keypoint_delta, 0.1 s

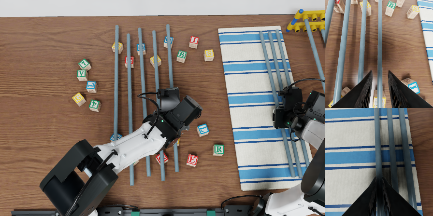R 399 899 327, -4 83 56, 100 1 6, 12. L 31 846 303, 7 81 58, 99 -12 5, 31. Camera 925, 0 94 35, 100 0 0

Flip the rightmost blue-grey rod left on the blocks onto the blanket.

R501501499512500500488500498 L501500501499499500499499500
